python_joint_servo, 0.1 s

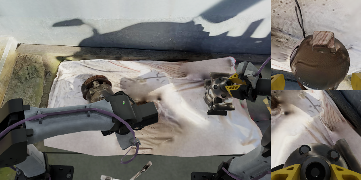R joints -31 96 70 -67 -56 -101, 316 -338 161, 40 72 -56, 90 -41 12, 30. L joints -67 99 74 -69 -29 79, 186 68 113, 42 23 -88, -54 84 -4, 68. Camera -89 -17 822, 48 2 -88, 5 -100 0
right.servo_j([-0.539, 1.673, 1.220, -1.162, -0.979, -1.762])
right.gripper.move(0.030)
left.servo_j([-1.175, 1.721, 1.289, -1.198, -0.498, 1.370])
left.gripper.move(0.068)

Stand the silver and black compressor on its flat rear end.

right.servo_j([-0.530, 1.679, 1.230, -1.188, -0.987, -1.769])
right.gripper.move(0.000)
left.servo_j([-1.183, 1.736, 1.244, -1.168, -0.520, 1.409])
